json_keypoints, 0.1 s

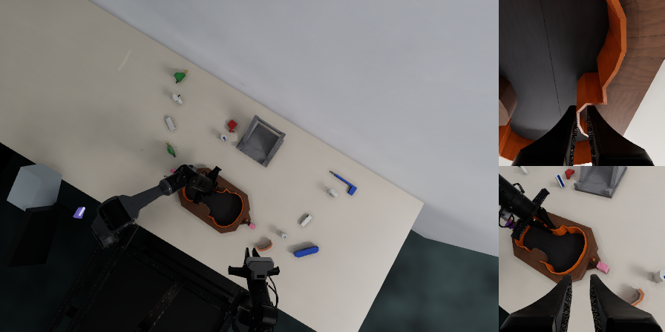R 225 -183 242, 48 46 -75, 42 -87 -27, 17. L 337 50 43, -1 -36 -93, 100 -6 1, 11. Camera 399 -84 1314, 7 5 -100, 50 -86 -1
{"right": {"points": [167.8, -238.6, 331.5, 217.5, -167.0, 247.0, 233.1, -199.5, 236.9]}, "left": {"points": [338.0, 93.1, 154.8, 352.3, 49.1, 43.0, 321.3, 50.9, 42.7]}}

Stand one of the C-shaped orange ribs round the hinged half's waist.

{"right": {"points": [167.8, -238.7, 331.5, 217.4, -166.8, 247.1, 233.2, -199.8, 236.8]}, "left": {"points": [336.5, 100.7, 173.2, 348.6, 57.0, 61.1, 318.6, 58.7, 61.2]}}
